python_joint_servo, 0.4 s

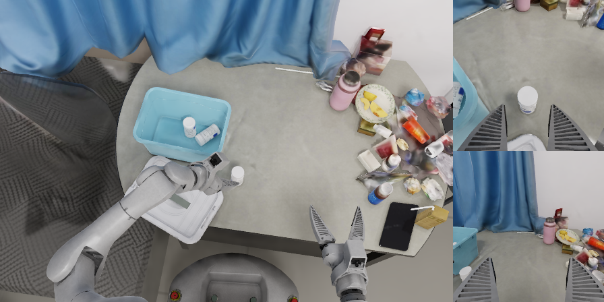R joints -127 2 8 -164 6 -17 6, 348 -246 295, 94 3 -34, 3 -100 -1, 119. L joints 29 45 33 -123 -43 73 -11, 495 53 126, 36 -45 -82, -78 -62 -1, 73. Camera 38 56 1375, 40 1 -92, 5 -100 2
right.servo_j([-2.216, 0.042, 0.133, -2.867, 0.101, -0.299, 0.106])
right.gripper.move(0.119)
left.servo_j([0.508, 0.787, 0.573, -2.153, -0.744, 1.265, -0.186])
left.gripper.move(0.073)

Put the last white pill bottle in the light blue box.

left.servo_j([0.458, 0.725, 0.691, -2.011, -0.670, 1.173, -0.194])
left.gripper.move(0.075)
